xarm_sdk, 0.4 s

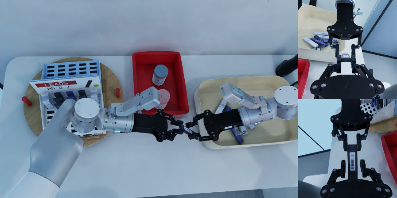R 467 4 180, -16 89 -43, 95 2 -30, 31. L 471 50 198, -6 -97 -22, -96 -1 29, 19. Camera 300 203 868, 35 -10 -93, -3 -99 10
right.set_servo_cartesian([466.5, 4.2, 179.6, -145.4, -58.4, 61.0])
right.set_gripper_position(371)
left.set_servo_cartesian([470.8, 50.1, 198.2, 127.6, -68.5, -39.0])
left.set_gripper_position(228)

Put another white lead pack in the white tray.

right.set_servo_cartesian([472.4, -25.8, 193.1, -145.4, -58.3, 60.7])
left.set_servo_cartesian([476.5, 77.3, 216.4, 129.1, -68.1, -38.9])
left.set_gripper_position(82)
